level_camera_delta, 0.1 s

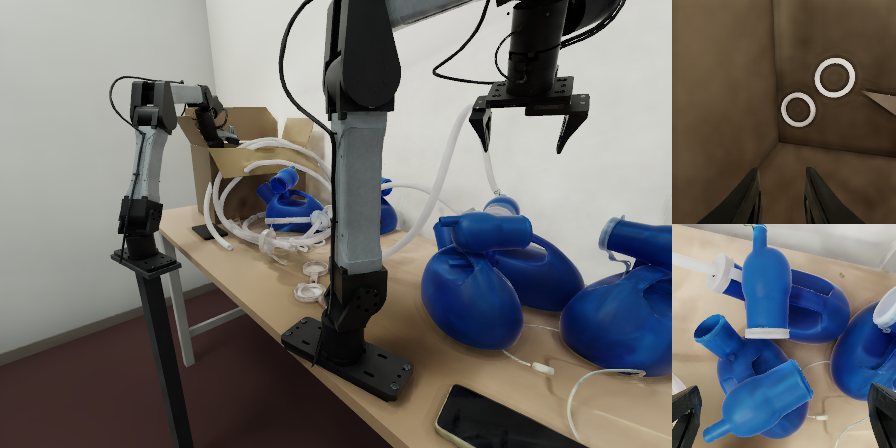R 298 25 502, 27 89 38, 83 -1 -56, 98. L -465 117 1189, -3 92 38, 59 33 -74, 27. Camera 333, 0 30 95, 100 0 0

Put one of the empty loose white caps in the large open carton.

R500500500 L505492490498504502501
